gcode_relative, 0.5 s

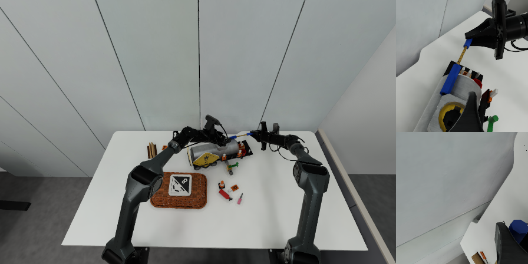R 596 -269 136, 65 61 -46, -49 -13 -86, 13. L 492 -89 239, 34 -80 -50, -78 -54 33, 61. Camera -60 24 955, 63 2 -77, 1 -100 -2

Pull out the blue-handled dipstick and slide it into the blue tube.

T1 G91 G1 X-3.0 Y8.6 Z0.0 A0.5 B0.4 C-0.1 S0.0
T2 G91 G1 X0.0 Y0.0 Z0.0 A0.0 B0.0 C0.0 S60.4
